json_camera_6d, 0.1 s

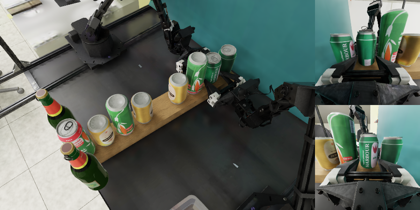R 211 -105 807, -55 -75 36, 83 -47 28, 62. L 187 -135 827, 54 60 -58, -83 48 -28, 63. Camera 699, -3 -55 -83
{"right": {"position": [0.211, -0.105, 0.807], "rotation": [0.043, -0.458, -0.888, 0.834, -0.473, 0.284], "gripper": 0.062}, "left": {"position": [0.187, -0.135, 0.827], "rotation": [-0.112, -0.637, -0.763, -0.833, 0.479, -0.278], "gripper": 0.063}}

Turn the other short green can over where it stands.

{"right": {"position": [0.216, -0.096, 0.812], "rotation": [0.043, -0.458, -0.888, 0.834, -0.473, 0.284], "gripper": 0.056}, "left": {"position": [0.186, -0.133, 0.838], "rotation": [-0.120, -0.640, -0.759, -0.836, 0.477, -0.270], "gripper": 0.052}}
